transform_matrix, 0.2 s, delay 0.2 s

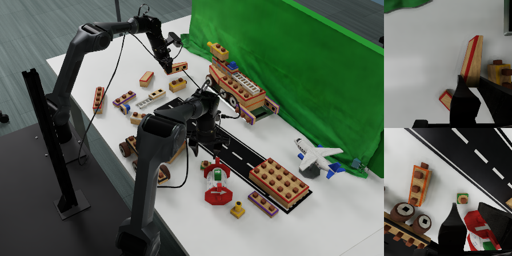R 344 -96 64, 3 3 -100, 71 -71 0, 51. L 499 406 47, 26 -3 -97, -8 -100 1, 31. Camera -192 -832 994, 41 62 -67, 84 -55 0
right matrix: 0.704 0.709 0.031 0.344 0.708 -0.705 0.032 -0.096 0.044 -0.001 -0.999 0.064; gripper: 0.051
left matrix: 0.962 -0.085 0.260 0.499 -0.079 -0.996 -0.032 0.406 0.262 0.010 -0.965 0.047; gripper: 0.031

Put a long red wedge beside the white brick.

right matrix: 0.704 0.709 0.030 0.344 0.709 -0.705 0.032 -0.096 0.044 -0.001 -0.999 0.063; gripper: 0.052
left matrix: 0.899 -0.231 0.371 0.509 -0.252 -0.968 0.007 0.376 0.358 -0.100 -0.929 0.075; gripper: 0.000
